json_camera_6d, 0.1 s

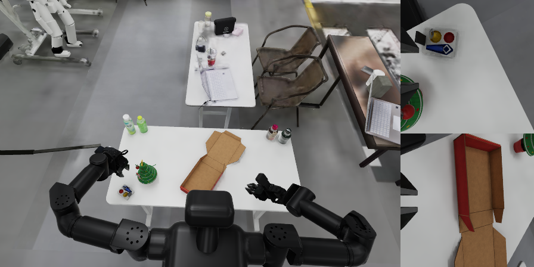R 270 303 1263, -57 3 82, 60 -66 44, 15. L -433 217 1296, -1 56 83, 47 -73 50, 39. Camera 1376, 1 -55 -84
{"right": {"position": [0.270, 0.303, 1.263], "rotation": [-0.555, -0.748, -0.363, 0.605, -0.663, 0.441], "gripper": 0.015}, "left": {"position": [-0.433, 0.217, 1.296], "rotation": [-0.885, -0.392, 0.251, 0.465, -0.730, 0.501], "gripper": 0.039}}

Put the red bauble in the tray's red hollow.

{"right": {"position": [0.270, 0.303, 1.263], "rotation": [-0.555, -0.748, -0.364, 0.605, -0.663, 0.441], "gripper": 0.016}, "left": {"position": [-0.409, 0.179, 1.297], "rotation": [-0.896, -0.377, 0.232, 0.443, -0.749, 0.492], "gripper": 0.045}}
